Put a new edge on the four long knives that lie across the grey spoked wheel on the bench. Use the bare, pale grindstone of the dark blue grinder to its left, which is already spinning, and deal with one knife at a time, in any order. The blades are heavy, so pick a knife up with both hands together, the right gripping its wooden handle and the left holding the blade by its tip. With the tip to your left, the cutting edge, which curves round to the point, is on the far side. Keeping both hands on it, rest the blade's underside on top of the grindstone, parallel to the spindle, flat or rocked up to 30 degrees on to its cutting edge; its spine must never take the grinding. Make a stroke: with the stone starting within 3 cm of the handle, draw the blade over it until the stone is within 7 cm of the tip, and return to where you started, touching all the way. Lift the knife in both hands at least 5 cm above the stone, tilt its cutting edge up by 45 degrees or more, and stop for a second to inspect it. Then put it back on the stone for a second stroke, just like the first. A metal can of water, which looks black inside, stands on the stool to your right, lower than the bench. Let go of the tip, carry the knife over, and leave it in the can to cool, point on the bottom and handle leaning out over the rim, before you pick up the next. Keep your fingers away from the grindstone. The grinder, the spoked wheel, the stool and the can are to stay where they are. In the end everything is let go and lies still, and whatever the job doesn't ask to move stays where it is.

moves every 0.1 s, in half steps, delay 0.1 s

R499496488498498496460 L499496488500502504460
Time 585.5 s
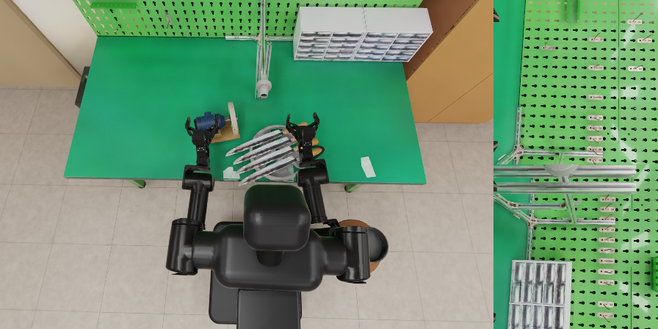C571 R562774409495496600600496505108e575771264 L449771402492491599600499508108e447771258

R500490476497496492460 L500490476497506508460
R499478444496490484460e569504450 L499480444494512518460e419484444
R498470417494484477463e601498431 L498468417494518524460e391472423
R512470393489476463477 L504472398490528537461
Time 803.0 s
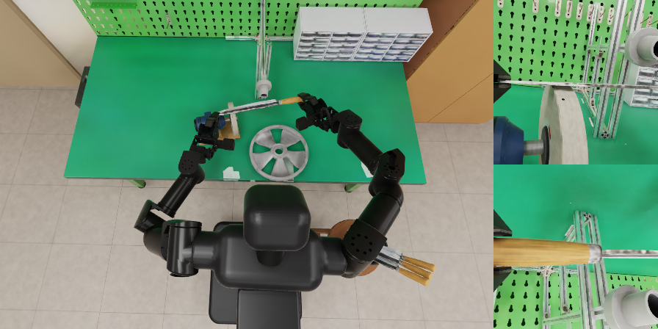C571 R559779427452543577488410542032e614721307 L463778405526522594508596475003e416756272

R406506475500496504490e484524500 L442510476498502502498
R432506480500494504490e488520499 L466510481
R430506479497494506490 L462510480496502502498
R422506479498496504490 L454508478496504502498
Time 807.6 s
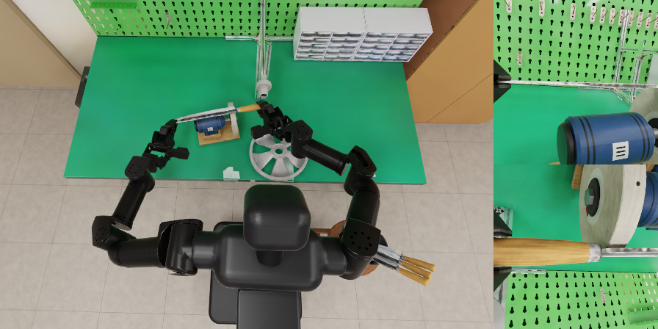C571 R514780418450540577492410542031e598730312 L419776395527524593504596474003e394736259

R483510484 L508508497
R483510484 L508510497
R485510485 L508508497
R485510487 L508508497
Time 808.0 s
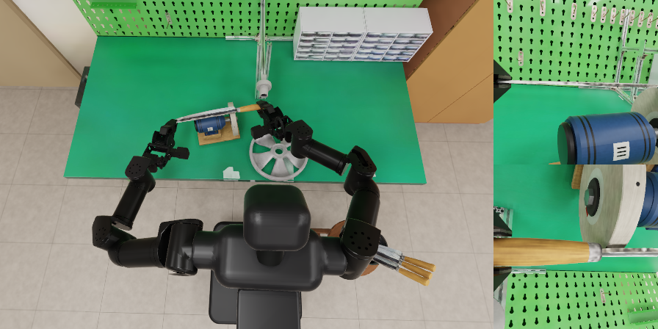C571 R514780418450540577492410542031e598730312 L419776395526525593504596474003e394736259

R485510487 L508508497
R485510487 L508508497
R485510487 L508508497
R485510485 L508508497
R485510485 L508508497
R485510487 L508508497
R485510487 L508508497
R486494483502496502490 L509494491502500502498
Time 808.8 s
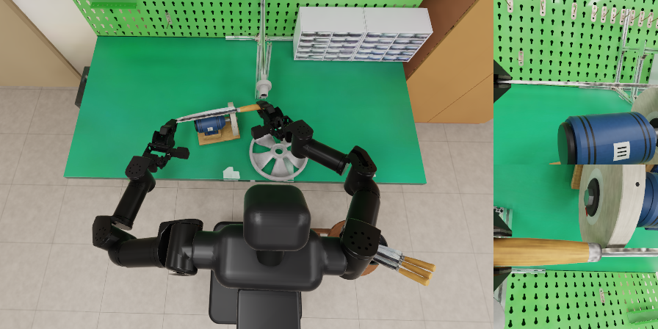C571 R514780418450540577492410542031e599730312 L419776395526525593504596473003e394736259

R486480477506496503490 L509480487508502503498
R487460471522496506490 L512462479522502504498
R489444469535496509490 L512448475533502507498
R491446465545496510490 L515452469543502508498
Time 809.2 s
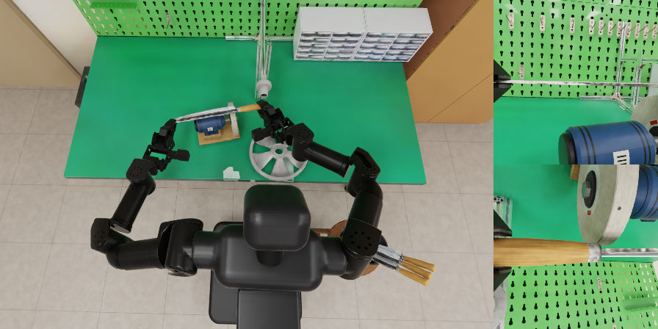C571 R514772415449527581495404529031e601732310 L419769392525512596500599488002e394737255

R491446463551498511490 L515456467551502511498
R492450461551498511490 L515460467551502511498
R492452461551496511490 L515460469551502509498
R492450461551496511490 L515458471551502509498
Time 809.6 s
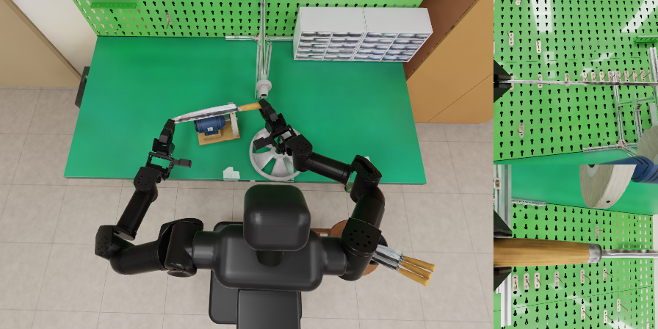C571 R516760409448491585502400490031e603736306 L421758385526476594492596527002e397741252

R493450463551496511490 L515458473551502509498
R493448463553496511490 L515454473553502511498
R493448463553498511490e465532491 L516454475553502511498
R493448463549498511490e465528493 L516452477549502509498
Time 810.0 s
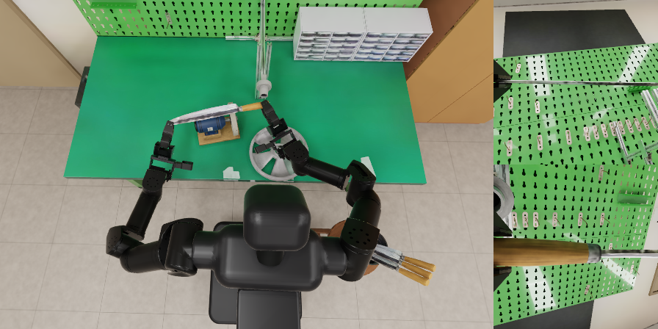C571 R517749403450455574509412453031e600741304 L423749379530445578486578561002e403748254

R495450463543498510490 L516452477543502508498
R493460469533496507490 L514462483531502507498
R490470477524496506490 L511472489524502504498
R487484485512496503490 L511486495512500503498
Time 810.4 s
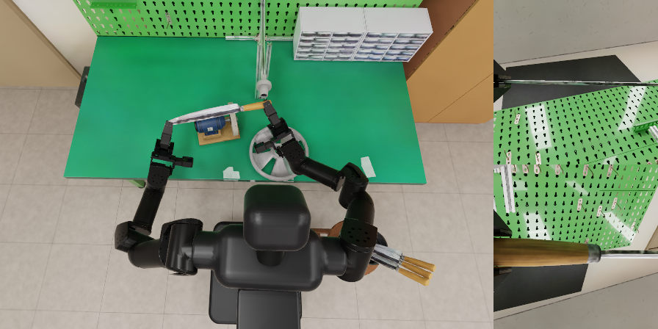C571 R519741398453436561513427433031e596744303 L424741375533429562483560578002e406751258

R487492491 L508496501
R487496491 L510500501
R487496491 L510500499
R487494491 L510500499
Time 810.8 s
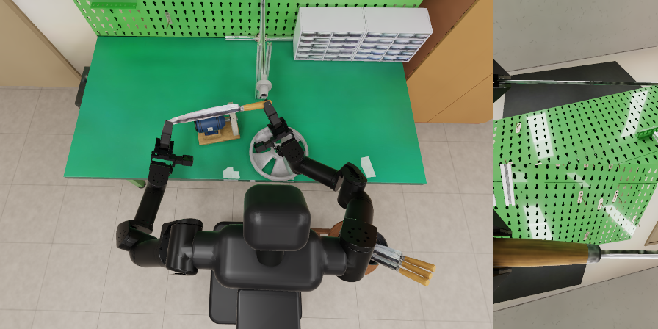C571 R519740398453436561513427433031e595744304 L424741375533428561482559579002e407752259

R487494491 L508500499
R487494491 L508500499
R487494491 L508500499
R487494491 L508500499
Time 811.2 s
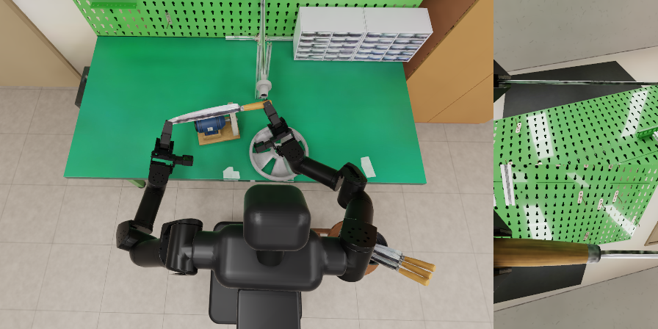C571 R519740398453436561513427433031e595744304 L424741375533428561482559579002e407752259

R487494491 L510500499
R487494491 L510500499
R487494491 L508500499
R487494491 L508500499
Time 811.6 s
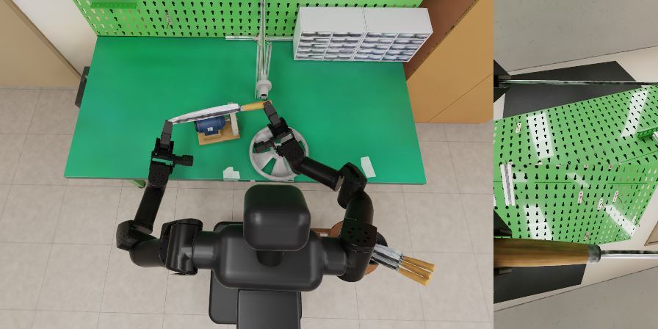C571 R519740398453436561513427433031e595744304 L424741375533428561482559579002e407752259

R487494489 L508500499
R487494491 L510500499
R487494491 L510500499
R487494491 L508500499
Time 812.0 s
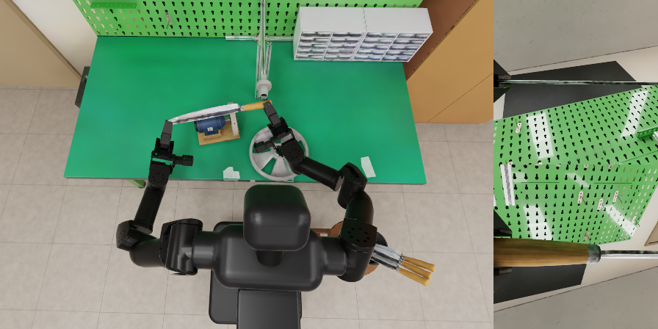C571 R519740398453436561513427433031e595744304 L424741375533428561482559579002e407752259

R487494491 L508500499
R484504495494496499490 L508508503492502499498
R482512498486496499490 L505516507484502497498
R480526504474496496490 L503528512472504495498
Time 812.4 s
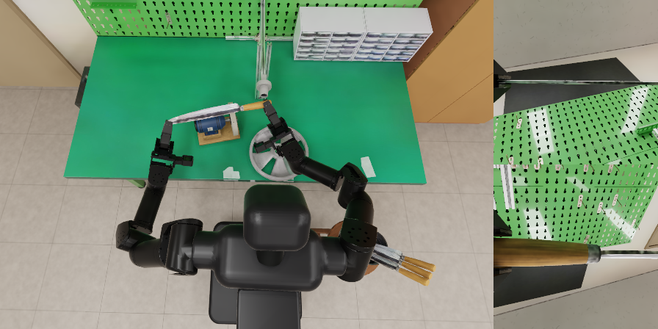C571 R518742399453440564512423437031e597744303 L423742376531431566482564575002e406751257

R477538510463496492490 L502540518463504492498
R477542512455494492490 L502542518453504492498
R479542514451494491490 L502542518449502491498
R479538512451494491490 L502538516449504491498
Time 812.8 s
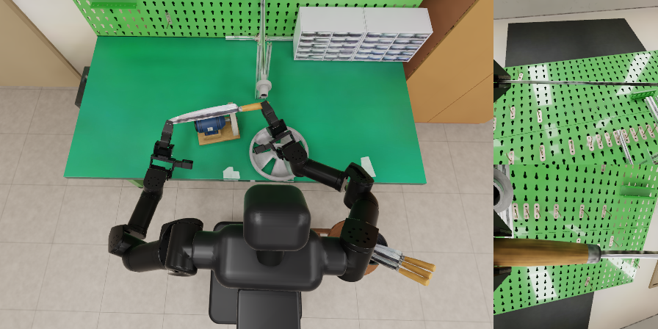C571 R516753405450468580507406466031e601741303 L421752381527455585488586550002e401746253

R479538514451496491490 L502540518449504489498
R479536514451496491490 L504536520449502491498
R480534516451496491490 L504536520449502491498
R480530518451496491490 L504532522449504489498
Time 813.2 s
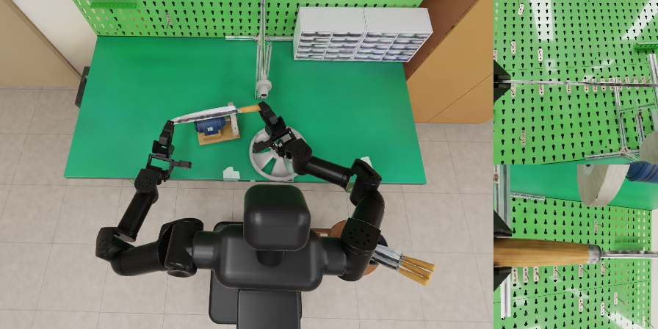C571 R515765409448505585499400506031e604737305 L420762386524490597495599512002e395739251

R480530518452496494490 L504532524451504489498
R480526522458496494490e478484522 L503528528459502492498
R479524526464496495490 L503528530465502493498
R482518522478498498490 L506520527476502494498
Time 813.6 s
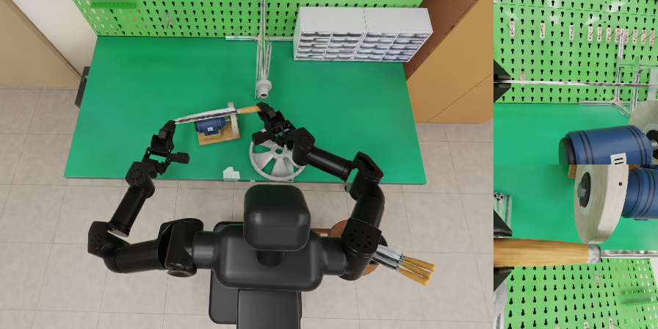C571 R514776413449537578493408539031e602733309 L419771391525521594502597478002e393734255

R482508518490498501490 L506510523488502497498
R485498509 L507504513
R486492503 L508498505
R484488499 L508496501
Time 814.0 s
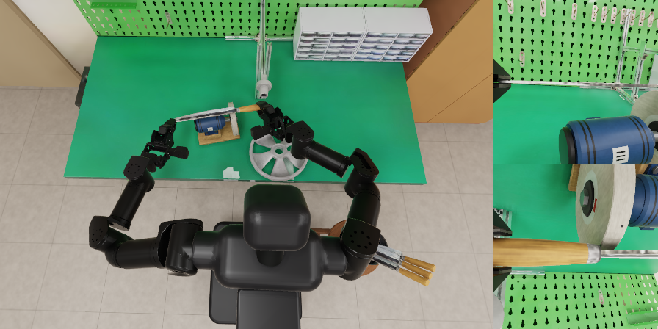C571 R513778416450542576492410544031e599732311 L418773394525526593503596472002e393734258

R484490497 L508496501
R486490497 L508498501
R486490497 L508498501
R486490497 L508498501
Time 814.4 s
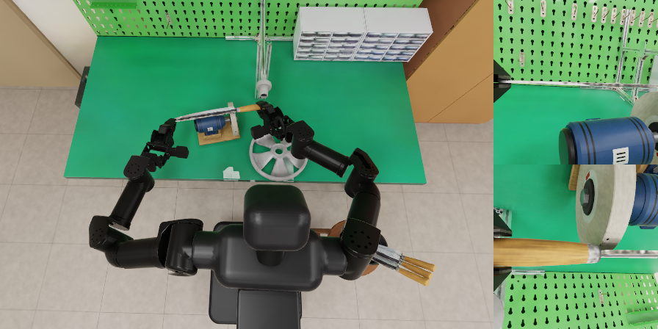C571 R513778416450541576492410544031e599732311 L418773394525526593503596472002e393734258

R486490497 L508498499
R486492497 L508498499
R486492495 L508498499
R486492495 L508498499
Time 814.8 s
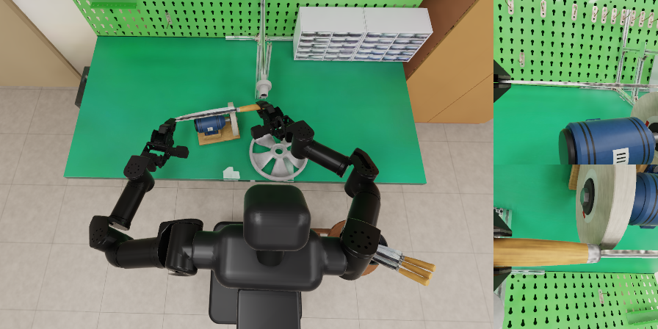C571 R513778416450541576492410544031e599732311 L418773394525526593503596472002e393734258

R486492495 L508498499
R486498495 L508506501
R490506495 L508514501
R490512495 L508518501
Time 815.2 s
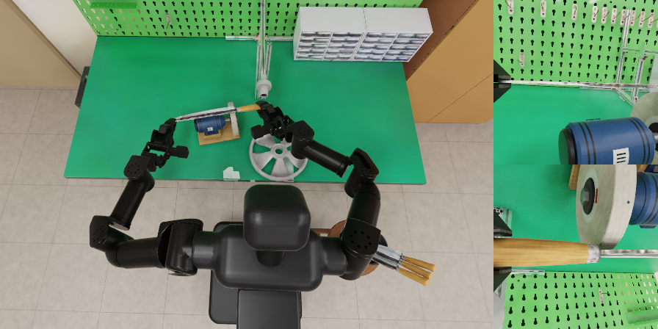C571 R514778416450541576492410544031e599732311 L419774395525526593504596473002e393735259

R490512495 L506518499
R488508495 L504514498
R490508495 L504512498
R498508496 L512512499
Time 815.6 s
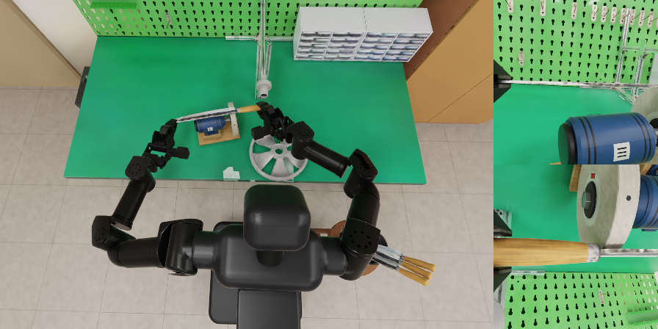C571 R514779417449540576493410543031e599733310 L419776395526525593504596473002e394736259

R506508497 L518510500
R524508500 L536510501
R538508504 L550510503
R556508507498502496490 L566512506498504496498
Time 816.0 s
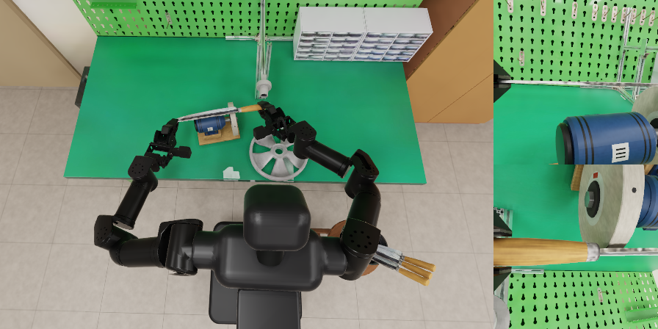C571 R517779417448539576493410542031e601732310 L422776396524525594503596473002e396739260

R567508510 L575512509498504496498
R575506511 L583512510
R579506513498500496490 L585510510500504496498
R553506509 L560510504
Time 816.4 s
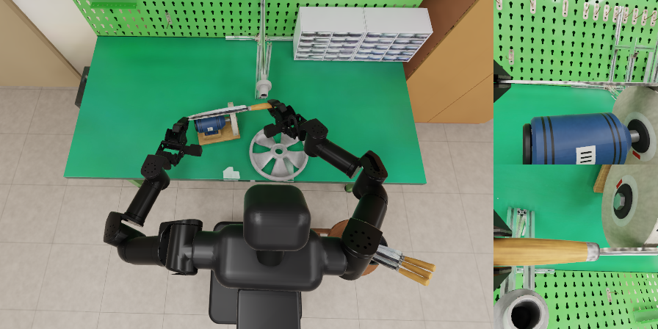C571 R530779420449540576492410542031e607730308 L435777399525524594505596474002e400744263

R549506509 L560508504
R558506507 L568510508
R554506507 L562508506
R551504509500500496490 L562510504498504496498
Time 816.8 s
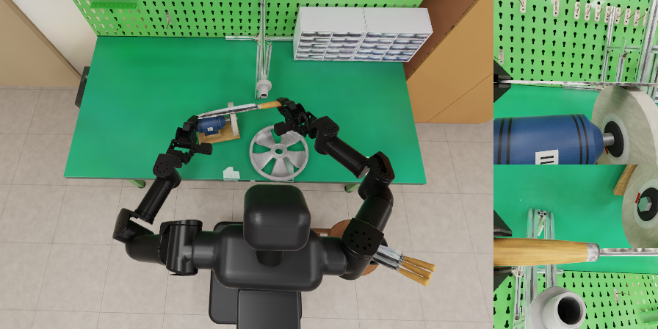C571 R540779422450541576491410543031e611728307 L445778401526523594506597474002e405749266

R557500509 L568512508
R549502509 L560510506
R549502509 L560508504
R557500509 L568510508498502498498
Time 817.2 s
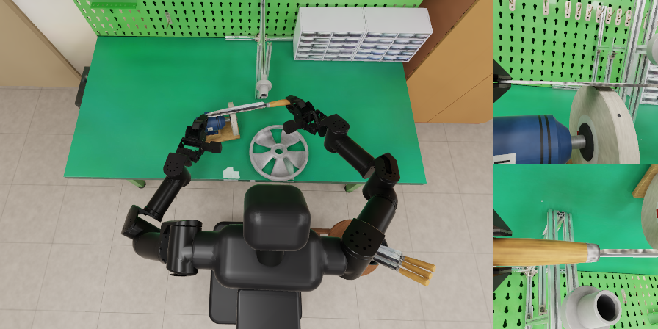C571 R549779424449541576490410542031e613727306 L454778403526523594506597475002e411753269

R551500509500502498490 L562510504
R547498510 L560508504
R553496511500500498490 L564510508498502498498
R561494512 L572510507
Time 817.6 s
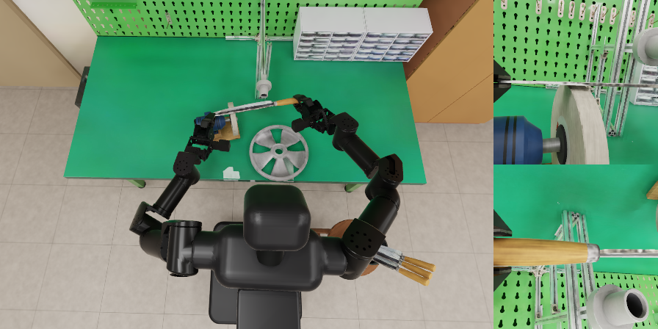C571 R560778426450542576489410543031e615725305 L465778405527522594507597475003e416756272

R551494511 L560508504
R533496507500500498490e500504498 L542508502
R524496506 L530508501498502498498
R510500501 L516508498
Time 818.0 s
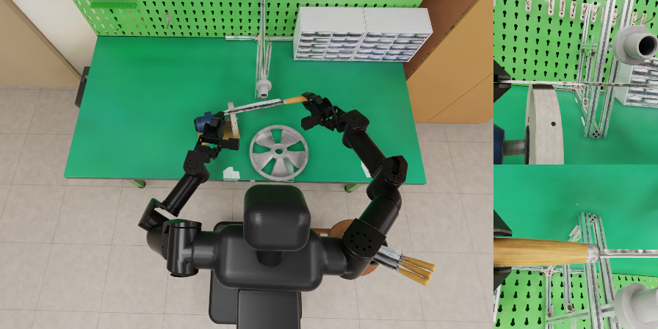C571 R568777427451543576488410543031e616725305 L473778406528522593508596475002e421759275

R500500500 L508508497
R488500497 L498508496
R480502496 L491508493
R465504491 L473508489
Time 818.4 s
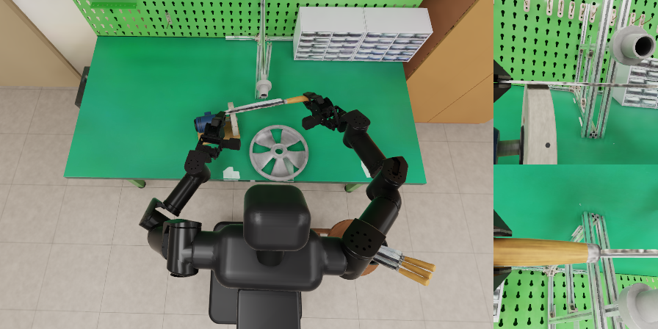C571 R568778427452543576488410543031e616725305 L473778406528522593509596475003e420758274

R453504490 L463508488
R435506484 L447508487498498502498
R421506481500498504490 L435508484
R414508478 L427506483498500504498
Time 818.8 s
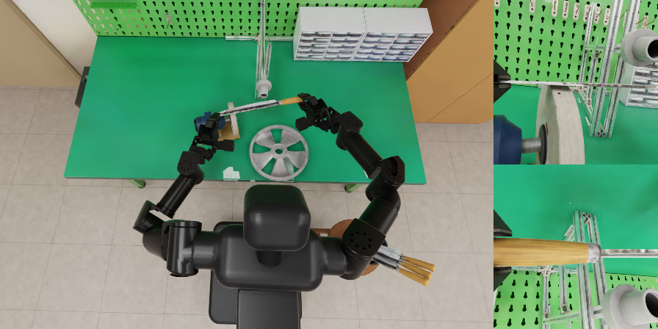C571 R559778426452543577489410543032e615727305 L464778404528522593509596475003e415756271

R414508478500496504490 L429506483
R437504484 L451508487
R439504484 L453508488498498504498
R427506481500496502490 L441506484
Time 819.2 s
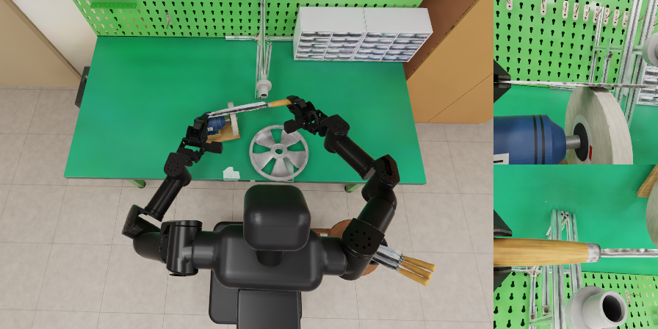C571 R548779424452542577490410543031e612729305 L453778402528523593507596475003e408752267

R435506482 L451506487
R436506480 L449506487
R428506479498498502490 L441504482498500502498
R432506480 L447506487
